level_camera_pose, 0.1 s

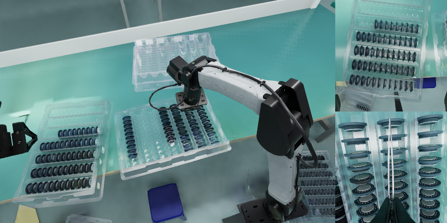R 54 593 416, -1 98 19, 98 -2 19, 5. L -401 384 186, -13 87 48, 97 2 23, 98. Camera 699, -5 82 56, 100 6 0
R513648354499598519598498519005 L400596297487587548597502523098

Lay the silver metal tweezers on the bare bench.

R521646357496598520598500520000
